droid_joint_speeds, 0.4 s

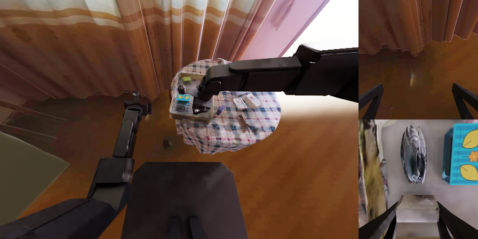R joints -78 31 101 -103 -75 6 64, 499 -52 36, 3 21 -98, 99 -16 0, 49. L joints 7 -8 -1 87 1 1 -34, 616 265 -82, 86 8 -51, 1 -99 -14, 99. Torso joints 240. Base. Camera 219 28 418, 50 0 -87, 0 -100 0

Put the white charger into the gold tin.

[0.01, -0.01, 0.01, 0.01, 0.00, 0.00, 0.00, 0.62, 0.00, 0.00, 0.00, 0.00, 0.00, 0.00, 0.00, 0.01, 0.000, 0.000, 0.000, 0.000]
